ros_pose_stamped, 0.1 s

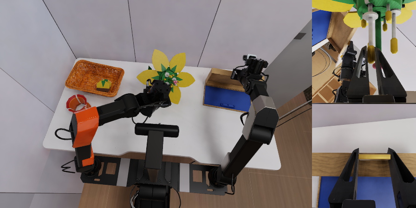R 500 -402 164, 80 -10 -60, -13 -99 0, 36. L 307 -37 263, 79 -41 -45, 60 38 70, 9. Camera -106 -4 889, 46 2 -89, 8 -100 1
right_pose: {position: {x: 0.5000, y: -0.4019, z: 0.1644}, orientation: {x: 0.892, y: -0.057, z: 0.448, w: 0.028}}
right_gripper: {position: 0.0361}
left_pose: {position: {x: 0.3070, y: -0.0370, z: 0.2631}, orientation: {x: 0.544, y: 0.656, z: 0.109, w: 0.511}}
left_gripper: {position: 0.0092}

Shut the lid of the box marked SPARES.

right_pose: {position: {x: 0.4507, y: -0.3958, z: 0.1599}, orientation: {x: 0.891, y: -0.055, z: 0.449, w: 0.032}}
right_gripper: {position: 0.0258}
left_gripper: {position: 0.0000}
